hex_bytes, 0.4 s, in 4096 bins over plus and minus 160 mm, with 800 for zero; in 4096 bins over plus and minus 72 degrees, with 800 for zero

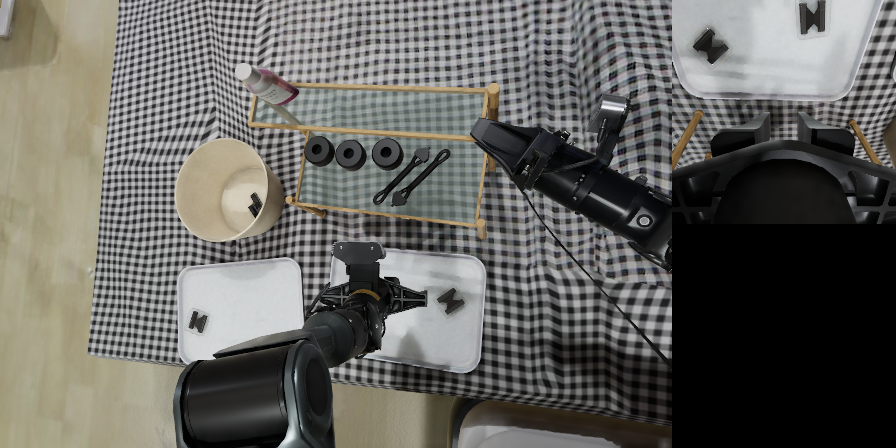R 3 565 188, -82 1 58, -1 -100 0, 9. L -162 767 4, -4 96 27, -100 -5 4, 27. Camera 931, -30 95 13, 95 30 0

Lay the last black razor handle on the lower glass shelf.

800800800800800800FFFA46A9A8EF79D7DA451AE1
